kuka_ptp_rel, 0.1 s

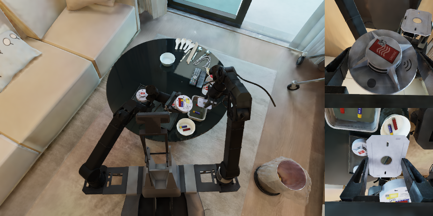R joints 6 114 -109 74 13 105, 343 -255 262, -2 23 -97, -98 18 7, 51. L joints -38 150 -94 -85 -78 156, 326 -132 269, -47 -87 16, 87 -49 -10, 96. Camera -144 -14 1129, 47 -1 -88, -2 -100 0

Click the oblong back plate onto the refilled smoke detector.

R: PTP_REL {A1 3.96, A2 -0.37, A3 -3.45, A4 1.43, A5 -0.38, A6 2.95}
R: GRIP(10.4)
L: GRIP(54.3)
